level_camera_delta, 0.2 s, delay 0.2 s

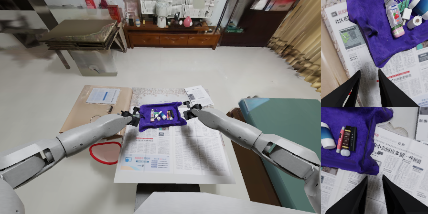R 215 802 458, -11 94 33, 95 0 33, 31. L -193 805 404, 11 94 32, 94 1 -34, 37. Base. Camera 915, 0 83 56, 100 0 0

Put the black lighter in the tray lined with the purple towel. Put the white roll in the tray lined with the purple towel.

R513501487499500500501 L493502491500502500501 B500500500
